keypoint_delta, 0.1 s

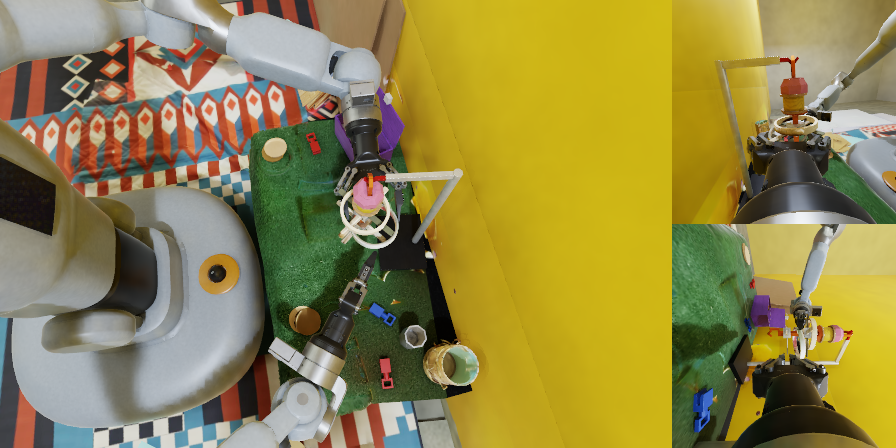R 71 700 190, 46 -1 89, 0 -100 -1, 11. L 71 661 245, 9 19 -98, -99 7 -8, 89. Camera 848, 0 94 35, 100 0 0

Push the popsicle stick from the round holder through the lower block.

R499498501500494501500503500 L493501506507504503487509500
